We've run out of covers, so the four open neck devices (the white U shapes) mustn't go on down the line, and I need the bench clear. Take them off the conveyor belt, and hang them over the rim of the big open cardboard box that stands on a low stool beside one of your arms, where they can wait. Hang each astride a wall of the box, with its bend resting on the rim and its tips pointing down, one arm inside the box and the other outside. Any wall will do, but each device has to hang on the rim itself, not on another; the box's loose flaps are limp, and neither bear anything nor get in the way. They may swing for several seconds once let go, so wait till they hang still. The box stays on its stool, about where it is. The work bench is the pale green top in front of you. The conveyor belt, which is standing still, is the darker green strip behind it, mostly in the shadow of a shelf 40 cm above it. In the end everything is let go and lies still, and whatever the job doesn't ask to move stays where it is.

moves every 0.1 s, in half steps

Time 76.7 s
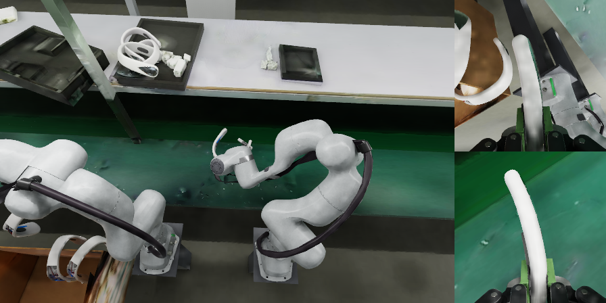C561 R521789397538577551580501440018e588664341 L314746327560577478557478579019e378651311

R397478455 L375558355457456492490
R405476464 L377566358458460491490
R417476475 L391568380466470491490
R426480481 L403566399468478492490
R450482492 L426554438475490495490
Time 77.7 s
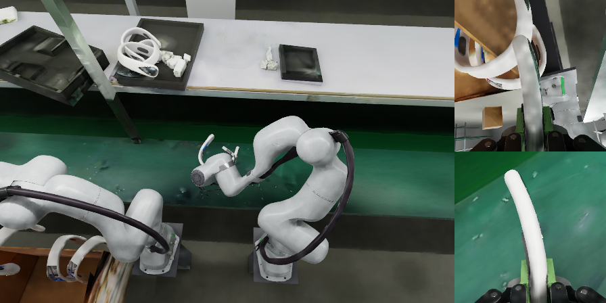C561 R505787387539576552579501439018e573663346 L295754301570569482533491594019e357669309

R485486510 L481524493488504500490
R488490508 L485522495490504499490
R493494504 L491516497494502499490
L494508499
hold
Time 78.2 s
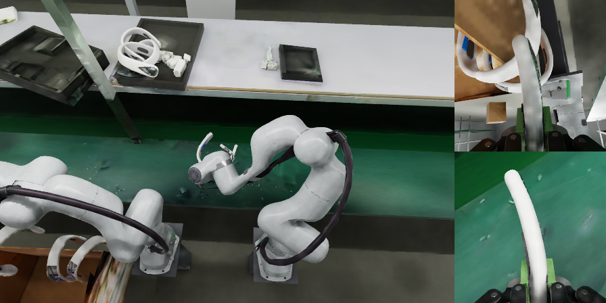C561 R503785389540575552580500439018e571662345 L293758301570568478535495594019e355673311

R503504498 L502492496
R503506498 L502490496
R502504499 L505494497
L505496497
L506496498
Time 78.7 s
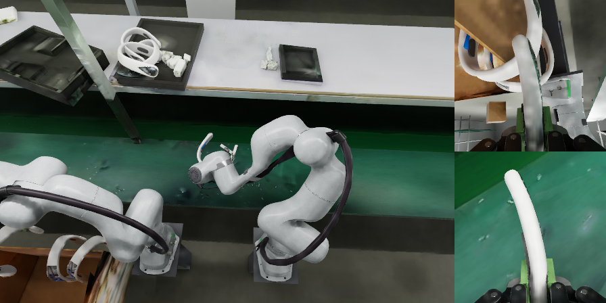C561 R503786389540576552580499439018e571662345 L292757300570568477534496594019e354673311

L504498499
L506498501
L506498501
L506498501
L506498501
L507500503
L507502503
L506502501
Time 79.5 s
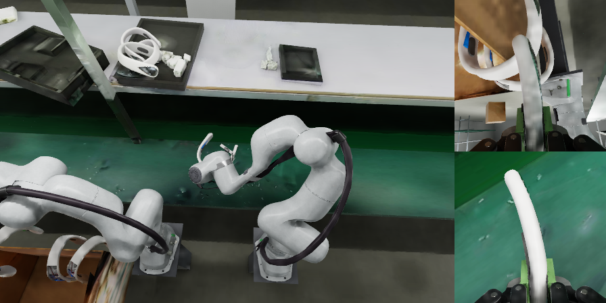C561 R503786389540576552580499439018e571662345 L293757300570568478534496594019e355672310

L502504503
L499502503
L498502504
L498502504
L498502504
L497502502
L498504501
L498504501
R494522499 L497544499
R489544498 L499584498
